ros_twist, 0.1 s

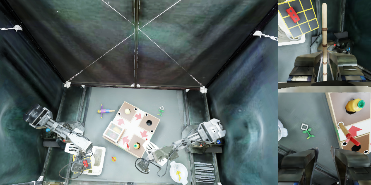R -107 -141 232, 22 -9 -97, 70 71 9, 21. L -122 316 264, 1 51 -86, 2 86 51, 6. Camera -220 -21 1244, 43 -1 -90, 3 -100 3

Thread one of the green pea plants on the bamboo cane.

right_twist: {linear: {x: -0.069, y: -0.205, z: -0.161}, angular: {x: -0.64, y: -0.54, z: 1.01}}
right_gripper: {position: 0.020}
left_twist: {linear: {x: 0.000, y: 0.000, z: 0.000}, angular: {x: 0.00, y: 0.00, z: 0.00}}
left_gripper: {position: 0.000}
